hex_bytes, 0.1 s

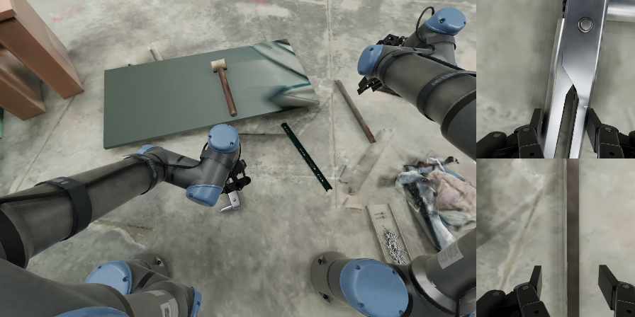R 510 626 583, -5 98 19, 97 0 25, 56. L -35 737 251, 0 100 0, -90 0 -44, 44. Camera 754, 0 91 41, 100 0 0

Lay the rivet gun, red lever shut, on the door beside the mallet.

8008008008008008005C87F07F67318008017EBF68
